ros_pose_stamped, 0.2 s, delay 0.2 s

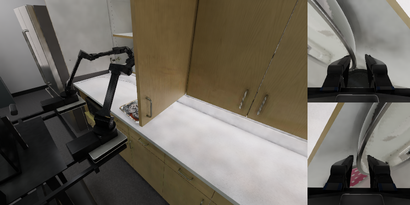R 615 -93 393, 59 0 -81, 62 64 46, 29. L 638 158 391, 63 -2 -78, -51 75 -43, 30. Camera -228 -897 780, 61 59 -52, 70 -72 0
right_pose: {position: {x: 0.6146, y: -0.0928, z: 0.3932}, orientation: {x: 0.402, y: 0.861, z: 0.133, w: 0.281}}
right_gripper: {position: 0.0294}
left_pose: {position: {x: 0.6383, y: 0.1580, z: 0.3907}, orientation: {x: -0.332, y: 0.882, z: -0.128, w: 0.309}}
left_gripper: {position: 0.0302}

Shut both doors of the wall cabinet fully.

right_pose: {position: {x: 0.5971, y: -0.0925, z: 0.4198}, orientation: {x: 0.401, y: 0.861, z: 0.135, w: 0.283}}
right_gripper: {position: 0.0296}
left_pose: {position: {x: 0.6187, y: 0.1557, z: 0.4153}, orientation: {x: -0.327, y: 0.883, z: -0.133, w: 0.310}}
left_gripper: {position: 0.0304}
